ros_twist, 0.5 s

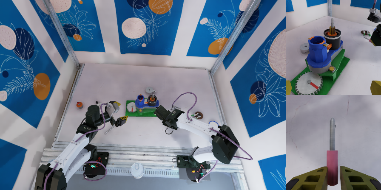R 224 -174 92, 41 -21 -89, -41 -91 3, 11. L 233 135 198, 55 -80 -25, -82 -57 1, 88. Camera -165 18 991, 55 0 -84, 4 -100 3

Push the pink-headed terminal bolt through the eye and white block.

right_twist: {linear: {x: -0.004, y: 0.127, z: 0.023}, angular: {x: 0.03, y: -0.02, z: 0.42}}
right_gripper: {position: 0.000}
left_twist: {linear: {x: 0.002, y: 0.000, z: 0.004}, angular: {x: 0.00, y: -0.01, z: 0.01}}
left_gripper: {position: 0.089}
